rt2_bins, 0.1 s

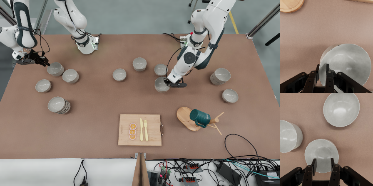R 264 -800 125, 1 15 -99, 1 -99 -15, 39. L 442 238 112, 0 -13 -99, 4 -99 13, 19. Camera 875 6 1047, -35 0 -94, 0 100 0

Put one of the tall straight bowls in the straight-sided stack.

0 127 122 122 127 129 129 140 126 139 130 128 128 128 255
